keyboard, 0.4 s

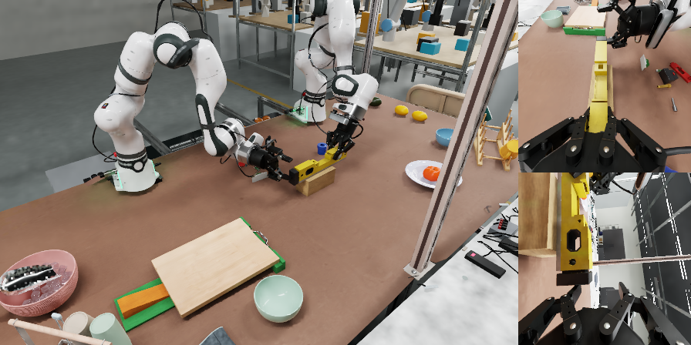R 109 705 1092, 81 1 -59, -2 -100 -5, 79. L 297 740 1253, -44 82 -36, -62 0 78, 33. Camera 857, -1 55 84, 100 1 0

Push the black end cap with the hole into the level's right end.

R> d5 w3 L> a1 f1 w1 x33
